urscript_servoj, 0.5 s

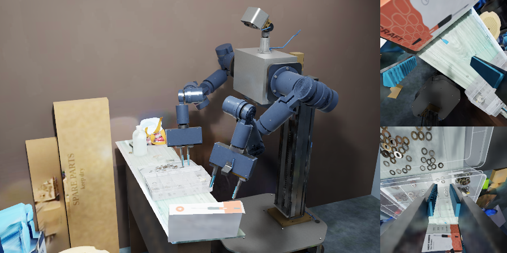R joints 160 -119 18 44 62 -79 -12, 407 57 81, 3 28 -96, -98 17 2, 20. L joints -117 -120 84 -127 39 128 -13, 390 426 132, 30 -1 -95, 62 -75 20, 92. Camera 952 1616 860, -32 -88 -34, -94 34 0
servoj([2.7842, -2.0705, 0.3108, 0.7741, 1.0794, -1.3871, -0.2009]) # right
rq_move(199) # right
servoj([-2.0487, -2.0894, 1.4661, -2.2185, 0.6805, 2.2355, -0.2344]) # left
rq_move(1) # left

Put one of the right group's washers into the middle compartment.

servoj([2.6907, -1.9833, 0.3332, 0.9222, 0.9883, -1.4769, 0.0211]) # right
rq_move(196) # right
servoj([-2.0423, -2.0954, 1.4716, -2.2222, 0.6848, 2.2334, -0.2352]) # left
